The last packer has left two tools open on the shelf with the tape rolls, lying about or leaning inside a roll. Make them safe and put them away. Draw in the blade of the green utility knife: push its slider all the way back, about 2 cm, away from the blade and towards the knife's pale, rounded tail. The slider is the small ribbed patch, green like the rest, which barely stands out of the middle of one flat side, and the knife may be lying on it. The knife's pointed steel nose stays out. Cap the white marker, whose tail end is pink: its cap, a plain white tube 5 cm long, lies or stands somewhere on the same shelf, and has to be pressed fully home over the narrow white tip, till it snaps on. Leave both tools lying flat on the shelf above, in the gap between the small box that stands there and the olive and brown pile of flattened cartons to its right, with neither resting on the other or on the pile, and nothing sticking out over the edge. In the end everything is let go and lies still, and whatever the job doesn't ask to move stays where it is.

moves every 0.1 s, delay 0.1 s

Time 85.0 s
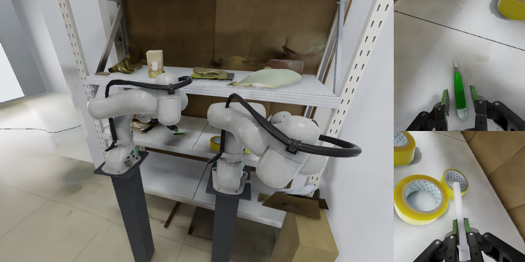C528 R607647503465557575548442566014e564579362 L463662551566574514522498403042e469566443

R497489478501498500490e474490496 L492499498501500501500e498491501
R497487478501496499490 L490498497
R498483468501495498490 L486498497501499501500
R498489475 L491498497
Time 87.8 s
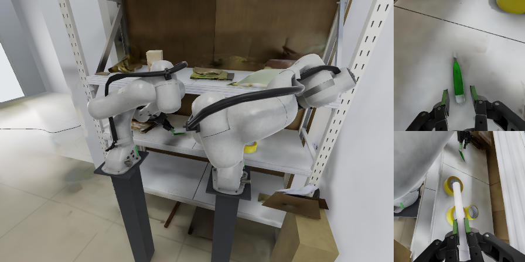C528 R584589459449567553505440580014e516563368 L458662549565574516523500403042e467555448

R492480504498496498490
R488476506497495498490 Le497490503
R483468508495494497490 Le497489504
R490478506497496498490
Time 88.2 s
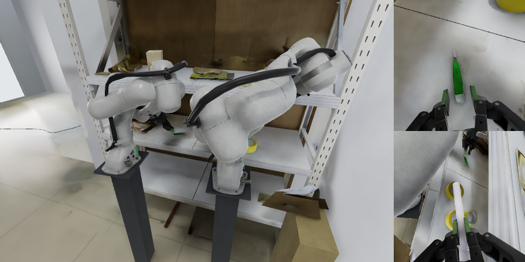C528 R578579461448572546496444583014e517559369 L458662549565574516523500403042e467554448

R490481507498496499490e503486504
R486477508497495498490e504484505
R481469511495494497490
R489479508497496498490 Le497491504
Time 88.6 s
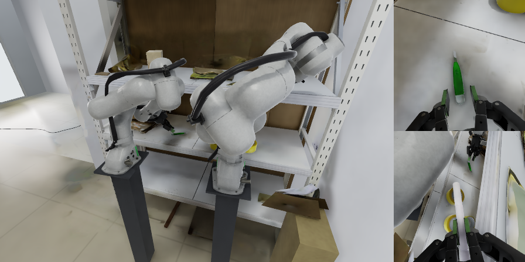C528 R571570465447576539488448585014e520555369 L458662549565574516523500403042e466552449

R490482508498496499490 Le497489505
R485479510497495498490
R479472514495494497490
R488481510496496498490
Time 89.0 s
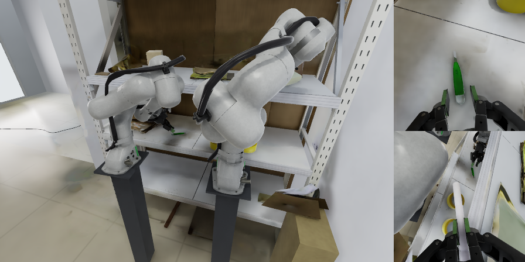C528 R565561468447579531480452586014e523550370 L458662549565574516523500403042e466550451

R488483510497496499490
R483480512497494498490 Le496491503
R477474516495493497490 Le496489504
R487483512496496498490
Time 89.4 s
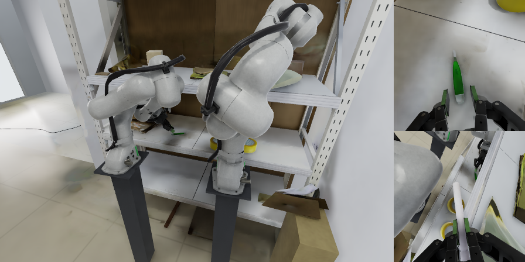C528 R557554473448582523471458586014e527544372 L458662549565574516523500403042e466549451

R487485512497496499490
R482484513497495499490
R475478519495493497490e521479510
R486485515497496498490e517483508 Le497491504
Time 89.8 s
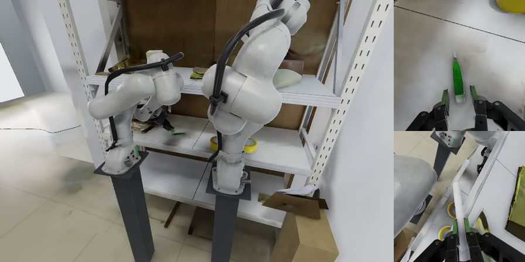C528 R549548478449585514463464586014e532538375 L458662549565574516523500403042e465547452

R486488514497496499490 Le496490505
R481489517497495499490
R474486524494493498490
R484489519496495499490
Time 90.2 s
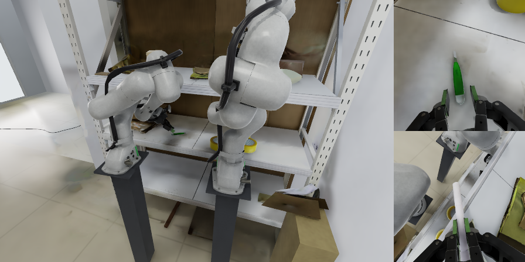C528 R541543485450586505455470584014e537531380 L458662549565574516523500403042e464545453

R487492517497496499490
R481493518497495499490 Le496491503
R473492526494493498490 Le495490504
R484494521496495499490e513481521
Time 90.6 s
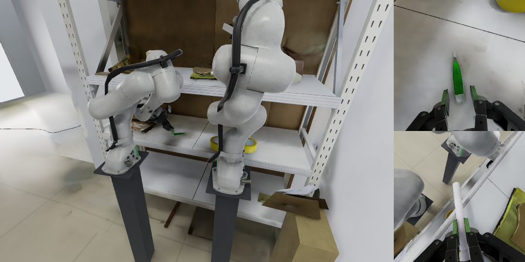C528 R532541492452587495448476582014e541523387 L458662549565574516523500403042e464544454

R486495519497496500490e513484519
R480495519497495500490
R473496527495493499490
R484497522496496499490 Le496492504
